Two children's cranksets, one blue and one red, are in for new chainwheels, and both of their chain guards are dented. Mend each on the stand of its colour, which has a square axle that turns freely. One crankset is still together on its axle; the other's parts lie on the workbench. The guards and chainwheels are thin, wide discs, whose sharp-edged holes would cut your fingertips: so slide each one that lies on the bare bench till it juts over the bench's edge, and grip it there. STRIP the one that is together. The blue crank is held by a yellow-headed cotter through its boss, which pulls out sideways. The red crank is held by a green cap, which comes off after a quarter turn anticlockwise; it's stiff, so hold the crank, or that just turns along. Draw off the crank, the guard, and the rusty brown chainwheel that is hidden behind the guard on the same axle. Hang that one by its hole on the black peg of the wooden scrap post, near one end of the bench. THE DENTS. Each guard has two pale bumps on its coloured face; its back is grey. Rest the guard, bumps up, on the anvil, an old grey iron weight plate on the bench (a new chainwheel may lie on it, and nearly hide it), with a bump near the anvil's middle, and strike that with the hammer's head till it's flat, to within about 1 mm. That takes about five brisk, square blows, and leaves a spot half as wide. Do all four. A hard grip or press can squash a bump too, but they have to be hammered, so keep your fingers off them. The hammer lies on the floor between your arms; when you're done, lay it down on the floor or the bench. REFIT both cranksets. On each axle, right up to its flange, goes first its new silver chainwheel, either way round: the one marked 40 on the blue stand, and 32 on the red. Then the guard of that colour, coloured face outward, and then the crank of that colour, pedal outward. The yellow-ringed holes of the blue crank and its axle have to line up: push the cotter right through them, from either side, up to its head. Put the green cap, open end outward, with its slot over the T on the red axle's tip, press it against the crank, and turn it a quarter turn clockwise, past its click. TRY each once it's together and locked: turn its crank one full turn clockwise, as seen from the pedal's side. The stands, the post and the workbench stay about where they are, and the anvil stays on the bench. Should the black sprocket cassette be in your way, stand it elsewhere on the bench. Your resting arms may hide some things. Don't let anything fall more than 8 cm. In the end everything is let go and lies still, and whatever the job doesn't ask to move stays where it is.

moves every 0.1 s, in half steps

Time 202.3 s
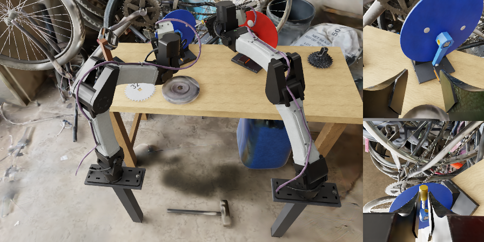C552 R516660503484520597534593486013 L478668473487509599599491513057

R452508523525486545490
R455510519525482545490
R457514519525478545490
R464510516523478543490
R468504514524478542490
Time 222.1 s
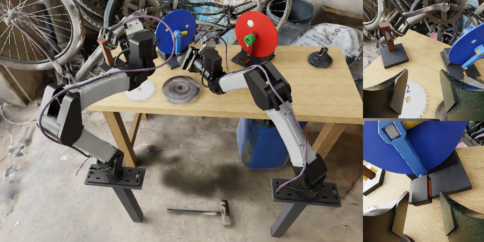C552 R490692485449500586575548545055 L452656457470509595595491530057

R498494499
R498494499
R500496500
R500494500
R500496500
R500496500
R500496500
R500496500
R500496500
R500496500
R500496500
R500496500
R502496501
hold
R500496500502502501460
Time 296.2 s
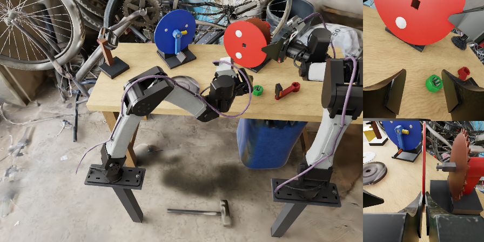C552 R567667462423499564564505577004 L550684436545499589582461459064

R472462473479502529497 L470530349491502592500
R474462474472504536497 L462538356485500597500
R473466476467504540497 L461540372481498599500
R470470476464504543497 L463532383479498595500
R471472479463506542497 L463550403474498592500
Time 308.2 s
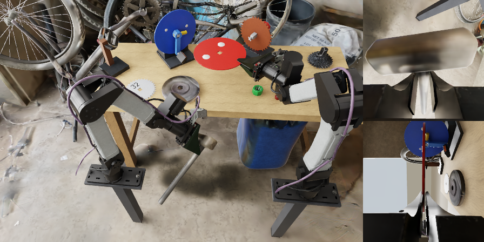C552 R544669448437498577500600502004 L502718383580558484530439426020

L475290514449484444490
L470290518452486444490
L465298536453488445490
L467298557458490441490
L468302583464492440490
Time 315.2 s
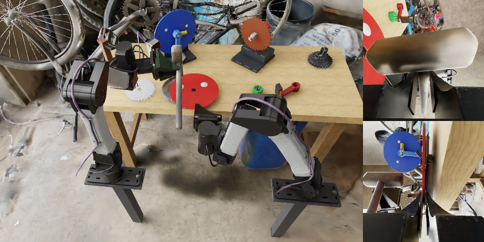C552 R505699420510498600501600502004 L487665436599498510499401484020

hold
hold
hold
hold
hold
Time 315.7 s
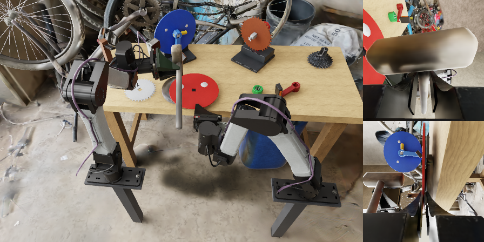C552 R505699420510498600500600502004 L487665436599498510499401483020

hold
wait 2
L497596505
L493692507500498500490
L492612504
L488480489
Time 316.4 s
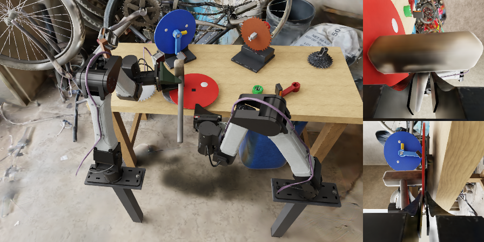C552 R505699420510498600501600502004 L487682437600498505499401485022

L500500500500500500479
L500500500500500500479
L500522503500500500480
L498518499497498500480
L498506496500498500480
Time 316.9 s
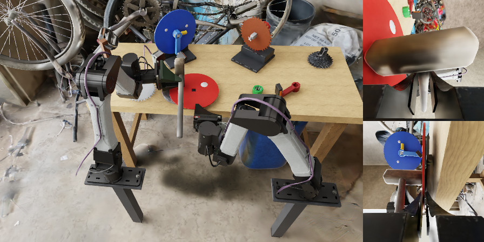C552 R505699420510498600500600502004 L488681438600498505499401485020

L497484498503496500490
L494434498504494498490
L490386493507490497490
L489368487508490499490
L490394490510492497490
L491446499503492500490
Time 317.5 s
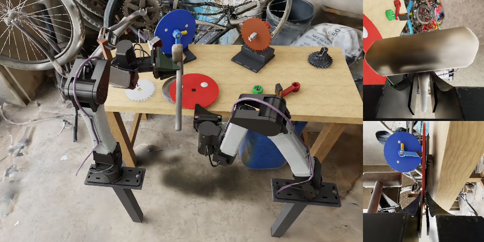C552 R505699420510498600500600502004 L487663435600496505497403477020

L494496505492492501490
L494510505486492502490
L494506505492492501490
L494504505494492501490
L495502504497492500490
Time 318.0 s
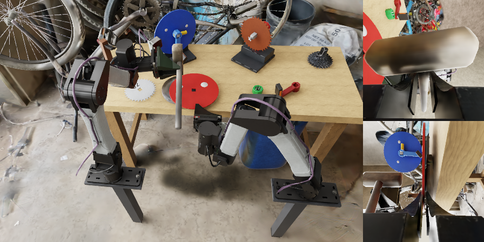C552 R505699420510498600500600502004 L487664436600497506498402482020

L496500502500494500490
L496500499
L496498495
L496496495
L498494496
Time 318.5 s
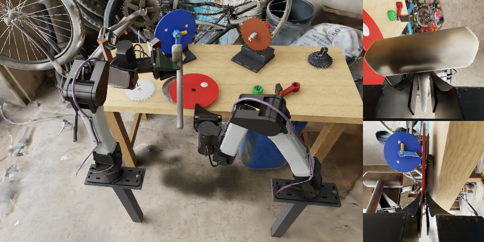C552 R505699420510498600500600502004 L487664436600498508499401483020

L497494498
hold
hold
hold
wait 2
L500586500
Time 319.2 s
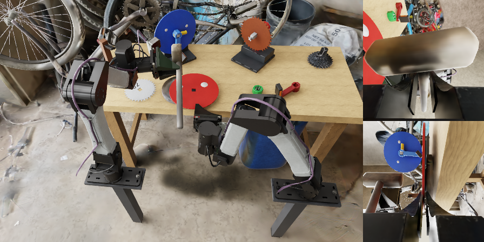C552 R505699420510498600500600502004 L487664436600497509499402482020

L499672504
L501606506
L499498504
L500392500511500498490
L499374504508498499490
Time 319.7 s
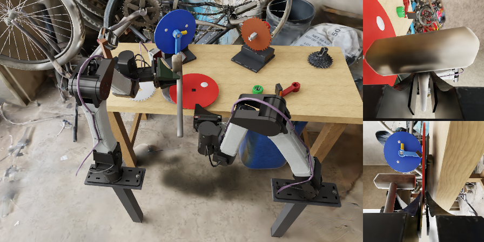C552 R505699420510498600500600502004 L486671434600497508499402481020

L502502511
L503640517493498500490
L503610517483498503490
L501512508483498503490
L500396503
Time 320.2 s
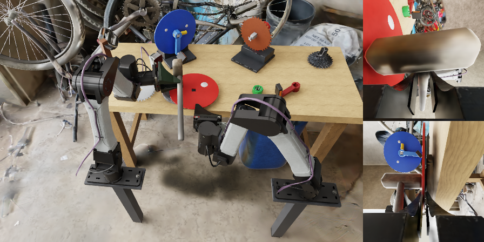C552 R505699420510498600500600502004 L486677435600498508500401484021

L501372506507500497490
L504500512
L504642515490500500490
L502610514480500503490
L499510504480500503490
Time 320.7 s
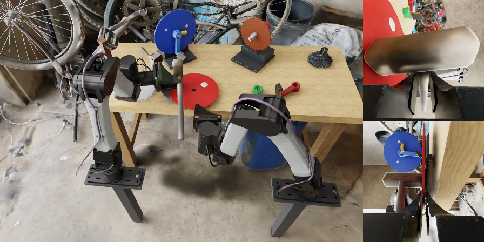C552 R505699420510498600500600502004 L486680435600498508500401484021

L500396500
L501372506
L504502512
L504642515489498502490
L504610515480498503490
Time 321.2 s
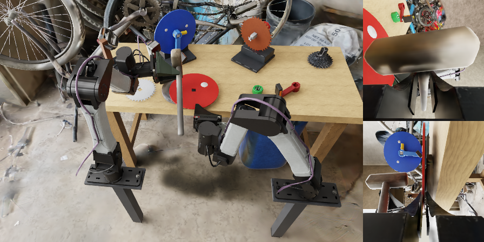C552 R505699420510498600500600502004 L486675435600497508499402479020

L501510506482498502490
L500398503
L501374506507500497490
L504414512
L502466514489500502490
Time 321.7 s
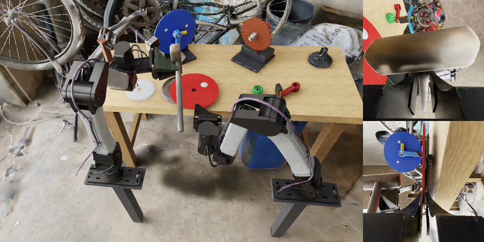C552 R505699420510498600500600502004 L486663434600495508498403474020

L504504512480500503490
L504510512483500503490
L502504511489500502490
L502502511493500500490
L502500511
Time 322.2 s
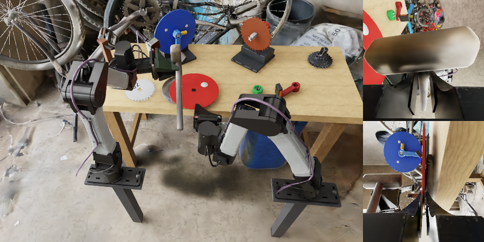C552 R505699420510498600500600502004 L486664435600497508499402480020

L503498510
L503500510
L503504507
L502508504
L502504501
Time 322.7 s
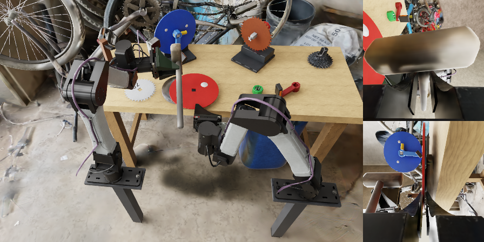C552 R505699420510498600500600502004 L486664436600497508499402483020

hold
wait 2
R492480501500492500497
R484462501500482500497 L500496500
R471458499500470500497
R455456495502456501497
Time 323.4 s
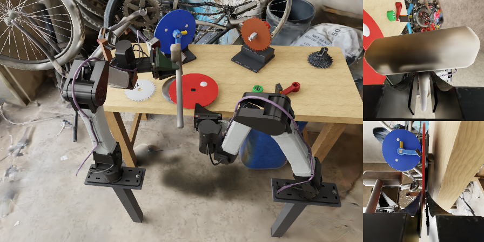C552 R505698420506499600503600500004 L486664436600497508499401483020

R439464493504444505497
R428470491504438508497
R428480488504438508497
R427488482505440506497
R436496479505450506497
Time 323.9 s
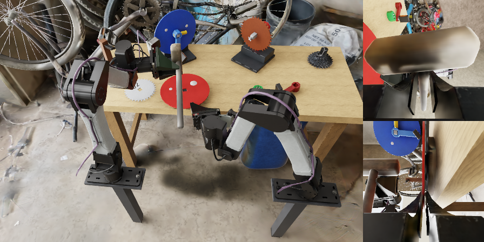C552 R499698422485500599503600500004 L486664436600497508499402482020

R446506476504460505497
R458506480504470505497
R464504482505474503497
R464502482503474502497
R464500482502474501497
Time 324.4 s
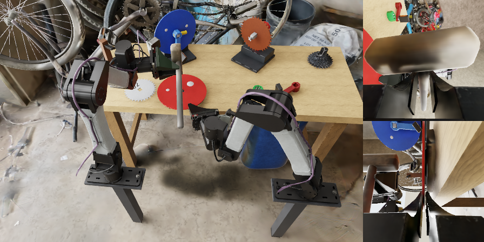C552 R498699422481499598500600501004 L486664436600497508499402482020

R464500482503474500497
R464500482503474500497
R467502481503476500497
R471500482503478500497
R474500484501482498497
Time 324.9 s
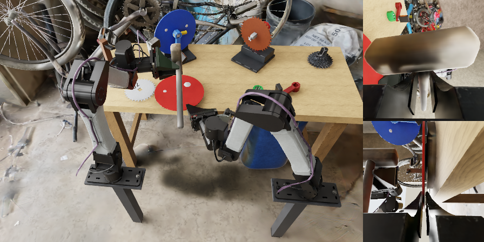C552 R495699421474498597500600502004 L486664436600497508499402482020

R480500486500486500497
R489500492500492500497
R493500495
hold
hold
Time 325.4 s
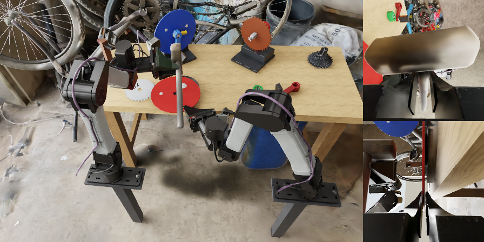C552 R493699420469498595500600502004 L486664436600497508499402482020

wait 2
L510500510
L521498519
L518588520
L516686516
L510626503490502503490
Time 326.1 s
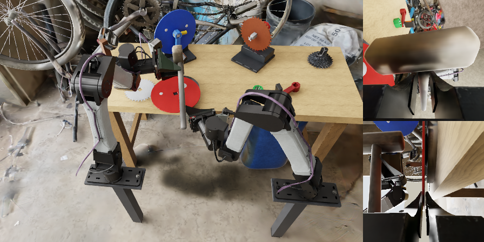C552 R493699420469498595500600502004 L488675441599497510498402481020

L506508485488502504490
L503392475507504500490
L503372478507504500490
L506506485
L505654489490504503490
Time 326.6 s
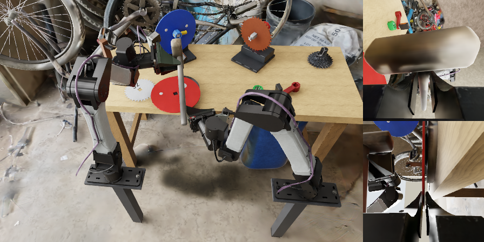C552 R493699420469498595501600503004 L488665441599494510497404473020

L505626489479504505490
L504526481479504505490
L503408475
L503370478507504500490
R503500502 L504500483
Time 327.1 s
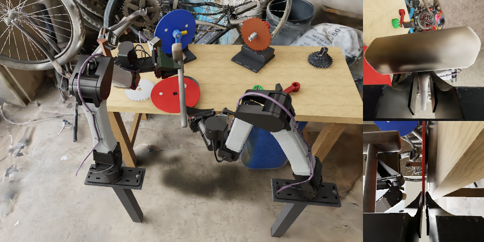C552 R493699419469498595500600502004 L488665440599495510497403475020

R503500502 L506648487490504503490
R503500502 L505622489479504505490
R503500502 L504526481477504505490
L503410475
L503370478507504500490
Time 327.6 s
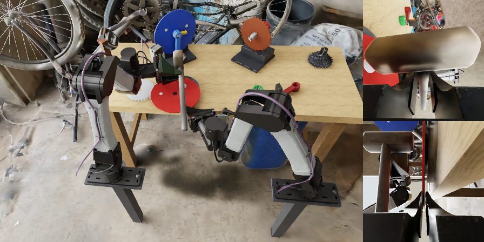C552 R493699419469498595500600502004 L488671441599497510499402481020

L504500483
L506648487490504503490
L506622487479504505490
L504526481478504507490
L503410475
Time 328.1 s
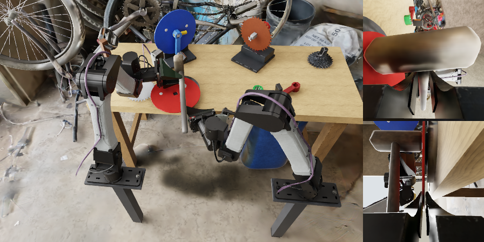C552 R493699419469498595500600502004 L488677441599498511500401485020

L503370478508504499490
L504502483506504499490
L505650486492504501490
L506622487479504505490
L504522481477504505490
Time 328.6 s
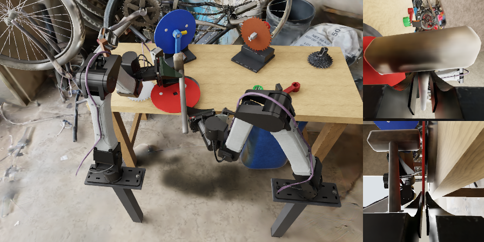C552 R493699419469498595500600502004 L488680442599497511499401483020

L503406475
L503370478506504499490
L505414482
L506474485488504504490
L506516487479504505490
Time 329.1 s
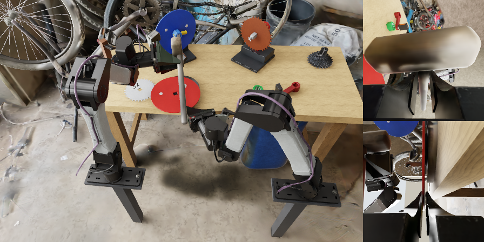C552 R493699419469498595500600502004 L488661440599494510497403474020

L505524489479504505490
L505520489485504504490
L506518487488504504490
L505516489490504503490
L503512490493504503490
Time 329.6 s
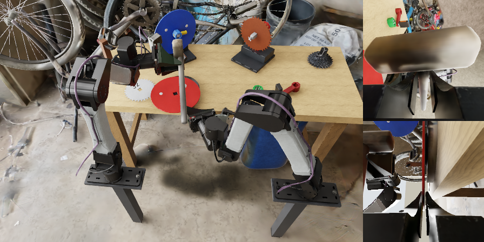C552 R493699419469498595500600502004 L489663440599497510498402481020

L500510493
L497508493
L499506494
L499504494
hold
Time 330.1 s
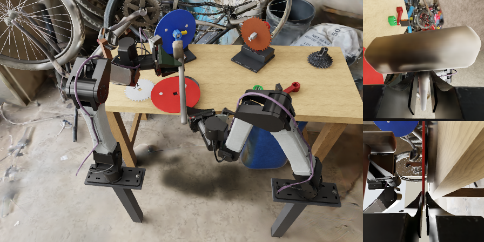C552 R493699419469498595500600502004 L489664439600497509499402482020

hold
hold
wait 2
R513496506 L487494481
R522490513 L474488464
R535494520 L459478434
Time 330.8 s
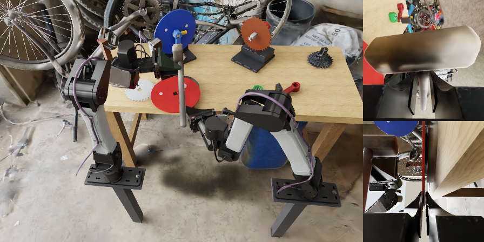C552 R493699419468498595500600502004 L488665436600498509500401484020

R541500522 L448464414
R537500521 L441458410506498499490
R532500520 L442462412
R529498521500508500497 L452476432
R529498521500508500497 L463488449490500500490
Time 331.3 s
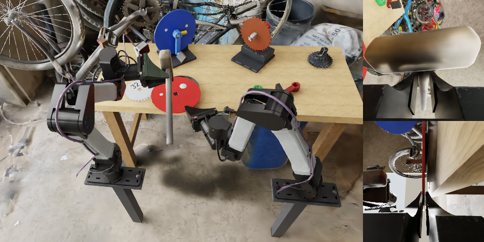C552 R494699419465498594500600502004 L478657417600496507498403474020

R529500521500508500497 L477500477484500501490
R529500521500508500497 L487506498482498502490
R528498520500508500497 L491506509483496500490
R527498521500510500497 L494504513483494500490
R527498521500510500497 L494504513486494500490
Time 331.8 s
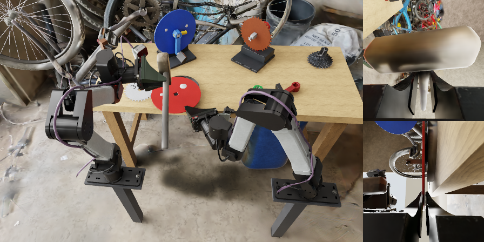C552 R494699419464498593500600502004 L476657414600497506498403477020

R527498521500510500497 L494502513487494501490
R527498521500510500497 L494502513488494499490
R525498520500508500497 L497502510490496500490
R525500520500508500497 L500500507
R525498520500508500497 L501502506
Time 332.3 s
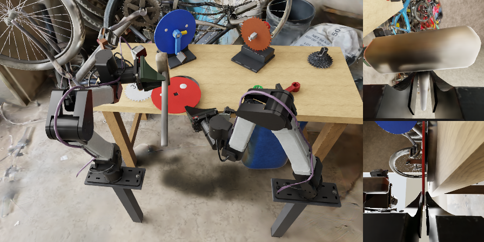C552 R494699419464498593500600502004 L475657415600497507499402482020

R525498520500510500497 L501500506
R525500520500510500497 L501500506
R525500520500510500497 L501500506
R525498520500510500497 L501500506
R525498520500510500497
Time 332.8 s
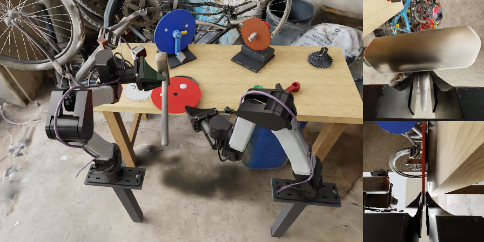C552 R494699419464498593500600502004 L475657415600497508499401483020

R525498520500510500497
R525498520500510500497
R518500513500506500497 L518506523
R510500507500504500497 L536514545503504500490
R504500501500502497497 L558520578506506499490
R499500494500500497497 L575520595511508498490
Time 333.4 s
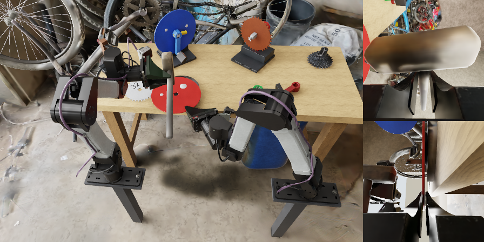C552 R494699419464498593500600502004 L481663424600499507500400492020

R501500496 L568510585521506498490
L558498568525504496490
L534484531528504495490
L520478507528506495490
L511476491525508496490
